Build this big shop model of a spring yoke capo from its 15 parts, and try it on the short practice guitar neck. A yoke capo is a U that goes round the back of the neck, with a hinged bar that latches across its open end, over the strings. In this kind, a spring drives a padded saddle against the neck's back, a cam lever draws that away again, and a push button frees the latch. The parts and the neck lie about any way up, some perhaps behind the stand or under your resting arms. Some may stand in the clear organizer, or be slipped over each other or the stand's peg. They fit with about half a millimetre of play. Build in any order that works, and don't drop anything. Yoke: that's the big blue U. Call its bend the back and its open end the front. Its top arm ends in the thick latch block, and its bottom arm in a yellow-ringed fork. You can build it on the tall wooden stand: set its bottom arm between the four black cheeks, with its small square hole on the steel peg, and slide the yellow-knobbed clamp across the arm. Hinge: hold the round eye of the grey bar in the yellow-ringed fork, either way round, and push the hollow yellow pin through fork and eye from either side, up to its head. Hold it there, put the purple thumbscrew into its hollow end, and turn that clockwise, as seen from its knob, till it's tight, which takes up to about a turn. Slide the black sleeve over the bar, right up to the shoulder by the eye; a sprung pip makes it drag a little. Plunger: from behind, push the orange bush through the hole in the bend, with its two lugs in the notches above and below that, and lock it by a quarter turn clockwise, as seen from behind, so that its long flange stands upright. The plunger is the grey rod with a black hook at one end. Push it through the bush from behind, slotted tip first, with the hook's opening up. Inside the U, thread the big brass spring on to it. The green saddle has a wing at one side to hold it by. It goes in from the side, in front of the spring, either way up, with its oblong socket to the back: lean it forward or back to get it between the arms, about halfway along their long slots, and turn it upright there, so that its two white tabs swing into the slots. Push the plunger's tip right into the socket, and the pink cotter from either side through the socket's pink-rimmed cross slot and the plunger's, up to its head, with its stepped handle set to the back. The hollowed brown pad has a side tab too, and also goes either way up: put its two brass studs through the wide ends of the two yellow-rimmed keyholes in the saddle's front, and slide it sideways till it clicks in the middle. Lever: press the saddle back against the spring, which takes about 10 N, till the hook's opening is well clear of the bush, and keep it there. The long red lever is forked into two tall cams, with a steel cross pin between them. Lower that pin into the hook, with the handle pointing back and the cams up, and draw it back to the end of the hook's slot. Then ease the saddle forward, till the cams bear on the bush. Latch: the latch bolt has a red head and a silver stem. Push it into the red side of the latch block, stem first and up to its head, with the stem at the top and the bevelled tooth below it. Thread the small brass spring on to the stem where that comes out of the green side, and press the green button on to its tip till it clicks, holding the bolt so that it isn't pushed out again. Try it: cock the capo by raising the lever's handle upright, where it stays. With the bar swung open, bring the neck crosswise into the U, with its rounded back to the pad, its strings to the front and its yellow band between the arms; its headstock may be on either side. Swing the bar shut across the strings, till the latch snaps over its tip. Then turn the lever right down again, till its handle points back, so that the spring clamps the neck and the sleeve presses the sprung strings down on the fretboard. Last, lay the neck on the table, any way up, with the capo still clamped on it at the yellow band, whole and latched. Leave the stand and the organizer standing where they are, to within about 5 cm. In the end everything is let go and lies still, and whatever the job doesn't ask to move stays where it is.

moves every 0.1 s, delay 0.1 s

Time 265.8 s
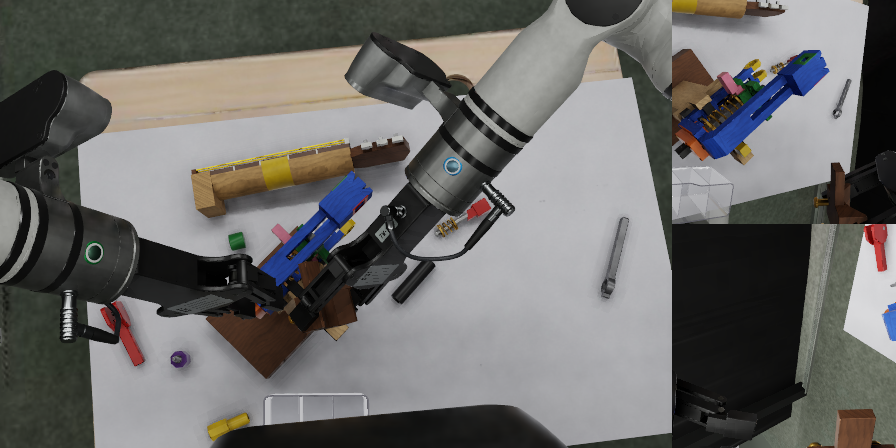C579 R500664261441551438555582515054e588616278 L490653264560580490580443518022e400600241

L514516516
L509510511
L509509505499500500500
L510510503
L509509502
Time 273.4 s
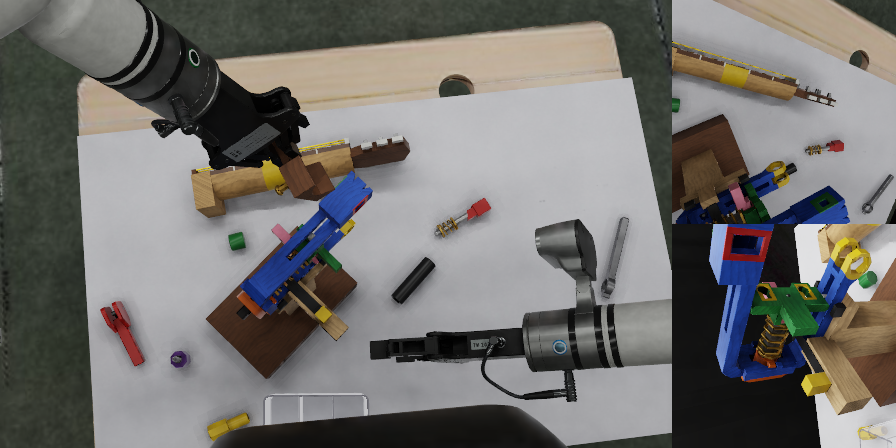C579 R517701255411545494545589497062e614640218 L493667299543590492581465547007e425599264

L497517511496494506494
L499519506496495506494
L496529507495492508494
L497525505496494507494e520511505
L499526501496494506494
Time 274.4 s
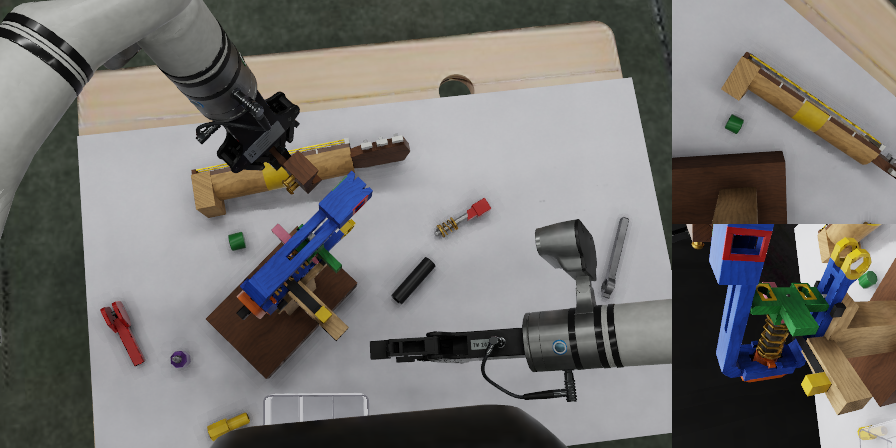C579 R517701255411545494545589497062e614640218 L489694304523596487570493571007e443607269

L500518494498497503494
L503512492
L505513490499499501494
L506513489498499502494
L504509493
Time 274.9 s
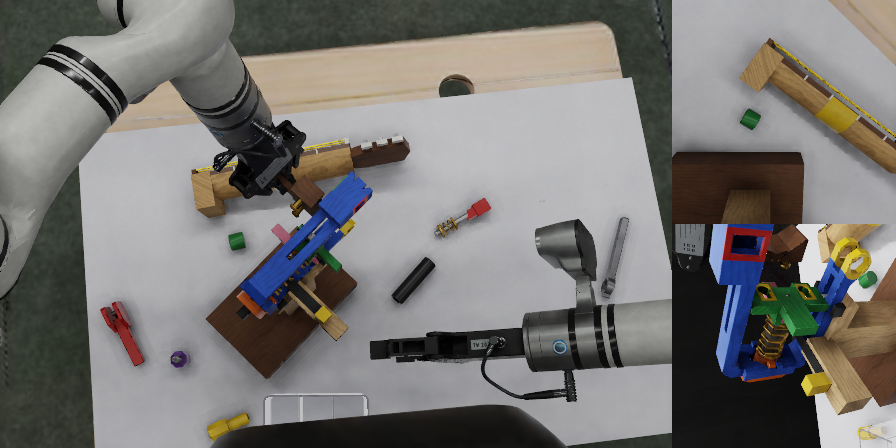C579 R517701255411545494545589497062e614640218 L490702300519597485567498574007e446611268

L505504495
L506501495
L506501494
L504502495
L504502495
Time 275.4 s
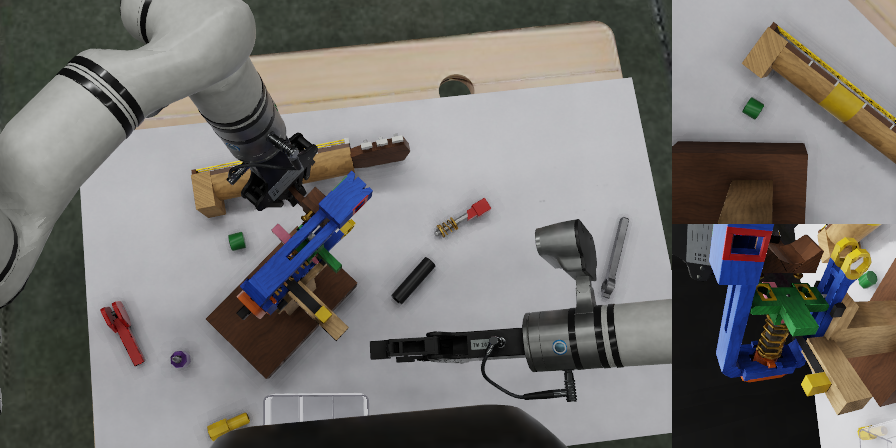C579 R517701255411545494545589497062e614640218 L492704297519597485567499575007e446613268

L504501495
L504501496
L502502498
L501502498
hold
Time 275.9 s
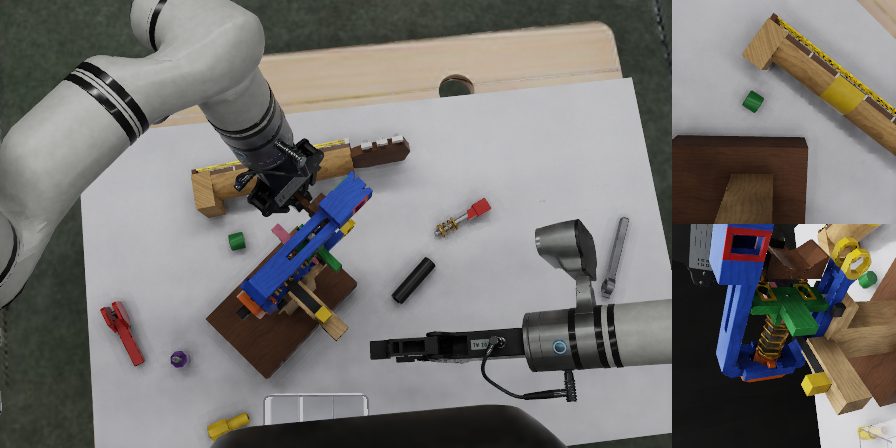C579 R517701255411545494545589497062e614640218 L494704296519597485567499575007e446613267

hold
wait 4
L501500498499501499494
L502499496499503498494
L501499496499502498494
L499499496
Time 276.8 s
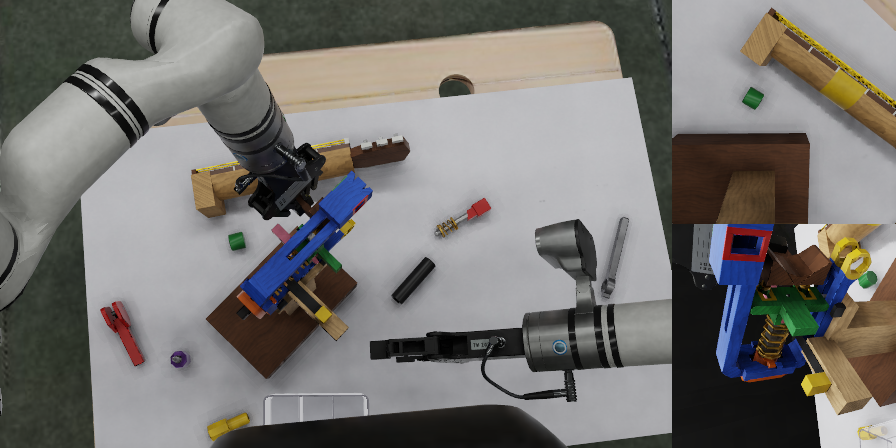C579 R517701255411545494545589497062e614640218 L494704295520597484569499573007e446613267

L496499497
L496499498
L497500499
L498500500
hold
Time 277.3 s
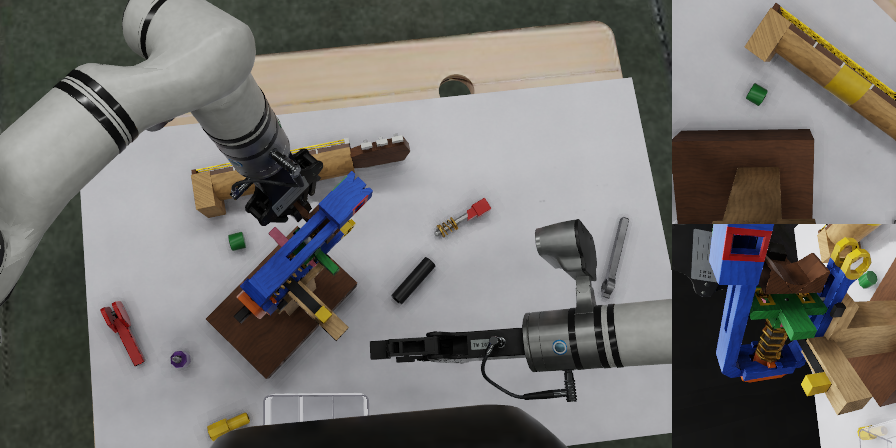C579 R517701255411545494545589497062e614640218 L494704293520596483569498573007e444614267

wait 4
L498500498
L496500496
L496500497
L496500496
L497500496
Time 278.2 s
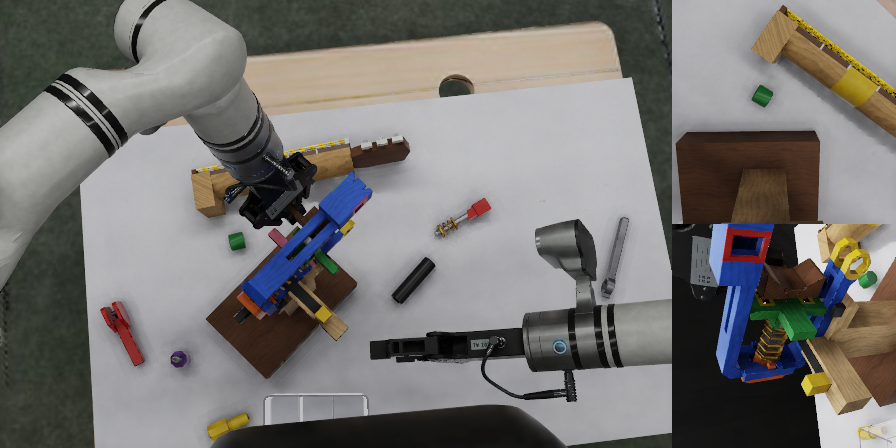C579 R517701255411545494545589497062e614640218 L492704292520597483569498573007e442614266

L497500497
L497500498
L497500497
L498500498
L498500499
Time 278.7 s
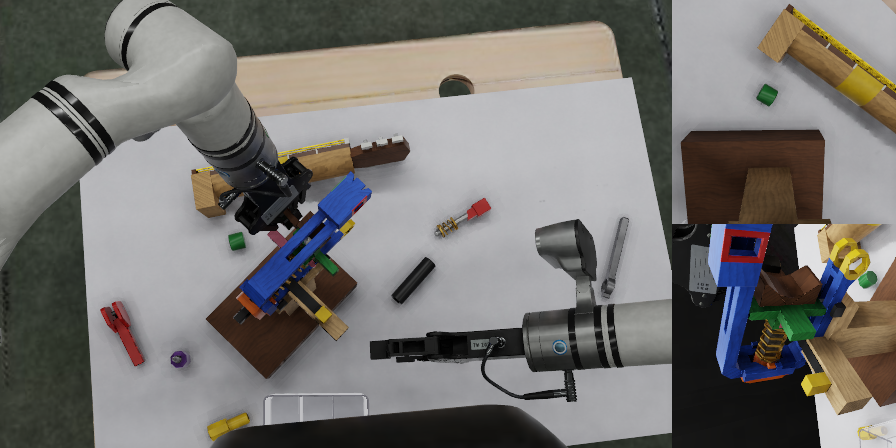C579 R517701255411545494545589497062e614640218 L491704291521596484569498573007e439614266

L498500499
L499501499
L499501498
L499500498
hold
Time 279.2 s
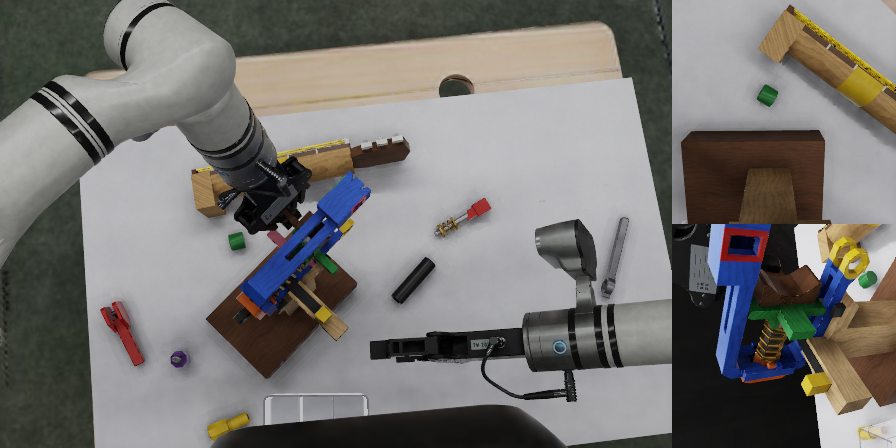C579 R517701255411545494545589497062e614640218 L491704291521596484568498573007e439614266

L499500499
L499500499
L499501498
L499500498
hold
L498501499
L498501499
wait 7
L501500498499501501494
L503500497
L504500496
L505500495
L506500494
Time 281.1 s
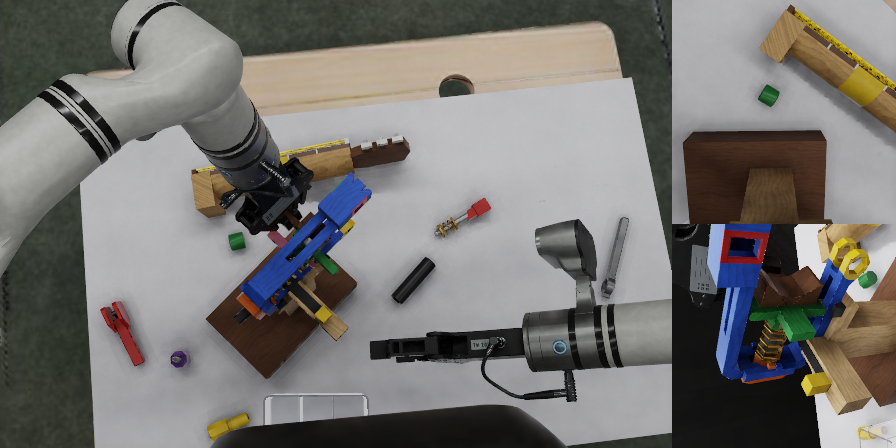C579 R517701255411545494545589497062e614640218 L491704291519597483569499573007e440614266

L506500494
L506500493
L507500492
L508500491
L500500500500500500494
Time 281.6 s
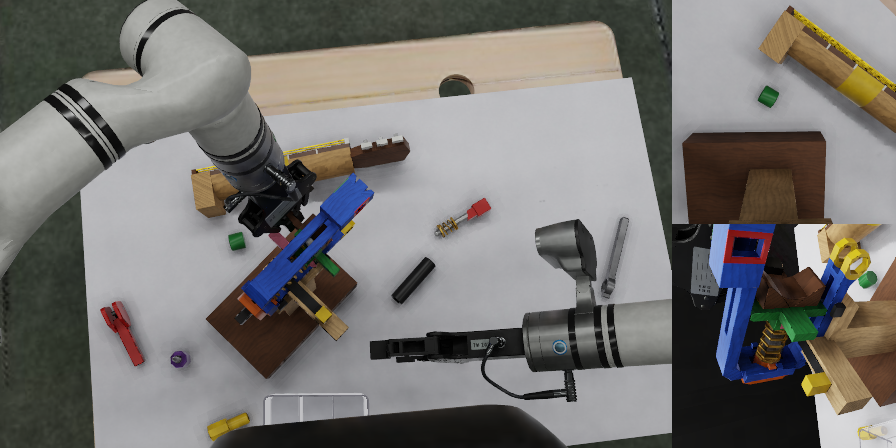C579 R517701255411545494545589497062e614640218 L492704291518597485569499573007e440614266

hold
hold
hold
L500500500499501499494
L499500501497501498494
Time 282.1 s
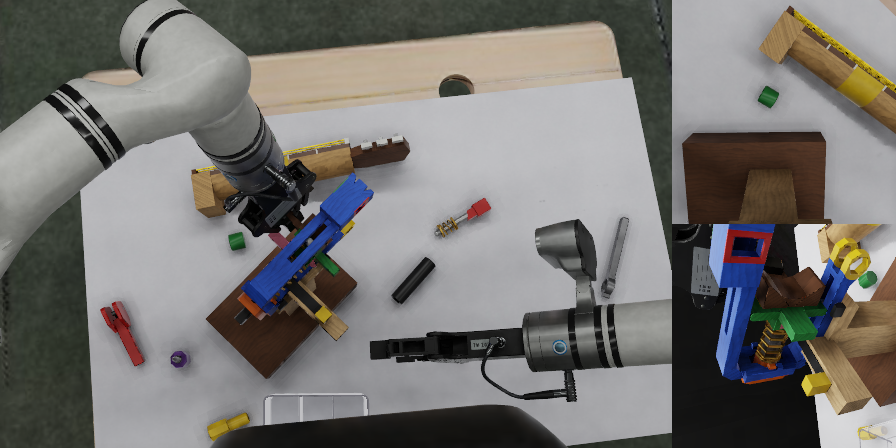C579 R517701255411545494545589497062e614640218 L492704291518597484569499572007e440614266

hold
hold
hold
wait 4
L499499499500499498494
hold
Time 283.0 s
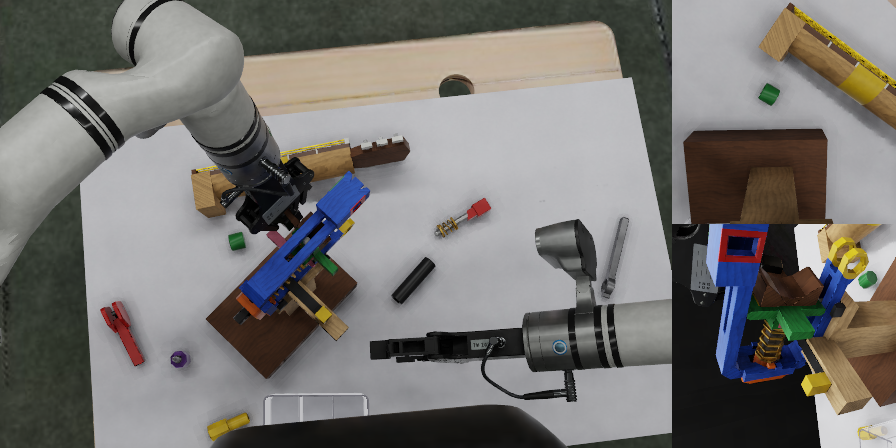C579 R517701255411545494545589497062e614640218 L491704291520596482569499572007e441614266

hold
hold
hold
L501500499
L502500497
L504500496
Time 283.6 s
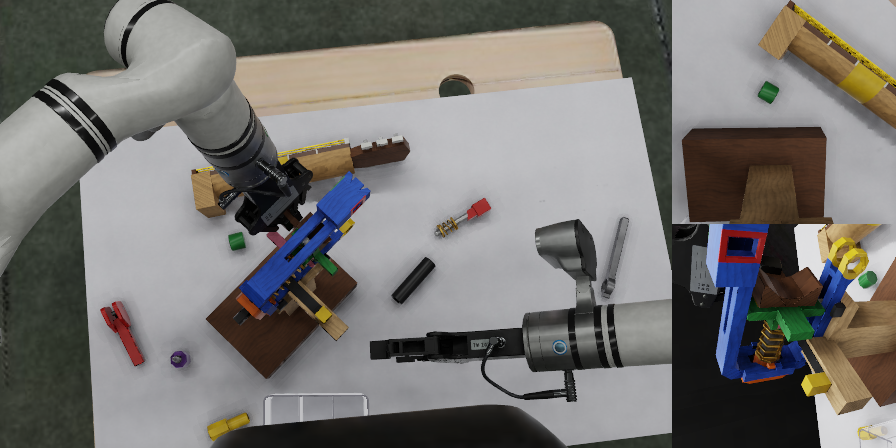C579 R517701255411545494545589497062e614640218 L492704291521596482569498573007e440615266

L504500496
L504500496
L504500495
L505500495
L505500495
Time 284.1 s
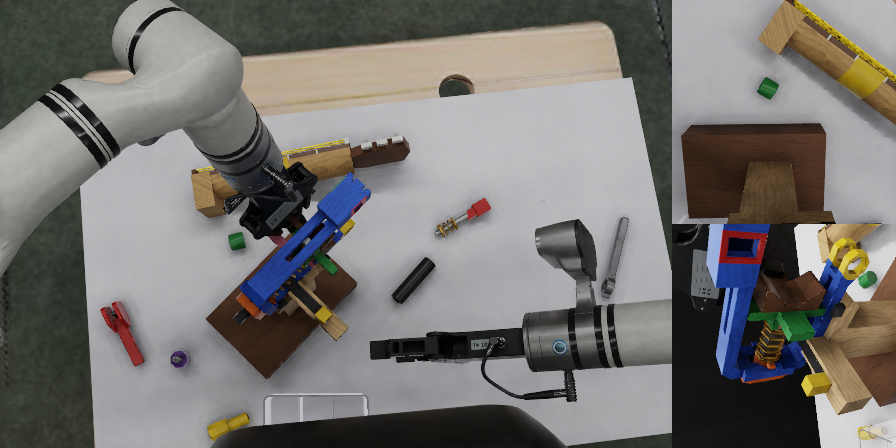C579 R517701255411545494545589497062e614640218 L493704290521596483569498573007e440615266

L505500494
L506500493
L506500494
L505499494
L505499494
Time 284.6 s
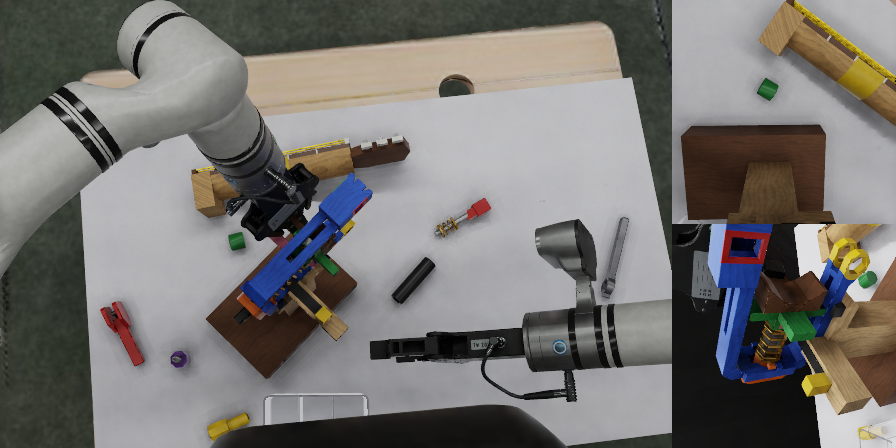C579 R517701255411545494545589497062e614640218 L493704290520597484569498573007e439615266

L505499494
L505499494
L505499494
L505499494
L505499494
L503500496499500499514
L501500499500500500514
L499490501500500500510
L498481504
L498476506
L498477507
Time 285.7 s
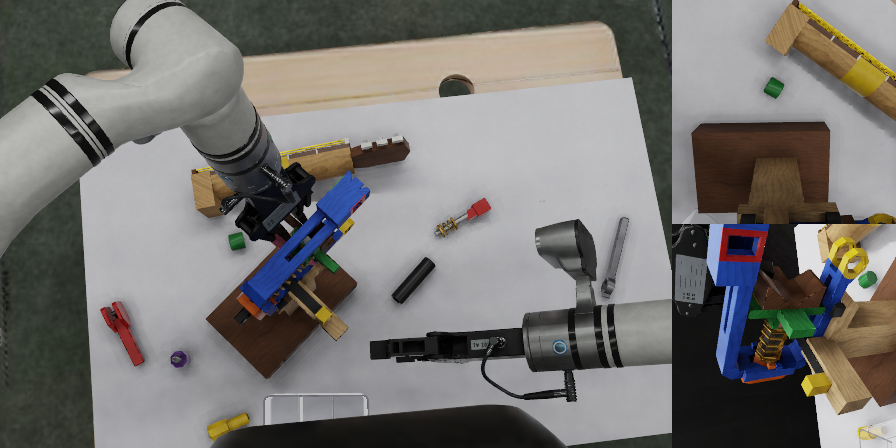C579 R517701255411545494545589497062e614640218 L491700289519597482569500572019e439612266

L501485508
L503494506
L504498504
L504498504
L504498504
L504499504
L504499504
L504498504
L504498504
L504499504
L504499504
L504498504
L504498504
L504499504
L504499504
L504498504
L504498504
L504499504
L503499504
L503499504
L504499504
L504499505
L503499505
